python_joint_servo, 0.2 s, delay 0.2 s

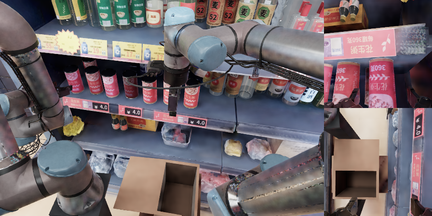R joints 121 -108 121 -103 -90 127, 229 -5 -128, 0 0 -100, 100 -9 0, 88. L joints 122 -57 142 -236 -134 22, 437 512 -219, 90 -26 -34, 27 96 0, 83. Camera -328 -6 373, 74 6 -67, 8 -100 0
right.servo_j([2.110, -1.893, 2.108, -1.790, -1.563, 2.211])
right.gripper.move(0.088)
left.servo_j([2.128, -1.000, 2.474, -4.112, -2.336, 0.382])
left.gripper.move(0.083)

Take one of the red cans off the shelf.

left.servo_j([2.051, -0.971, 2.428, -4.118, -2.262, 0.335])
left.gripper.move(0.078)
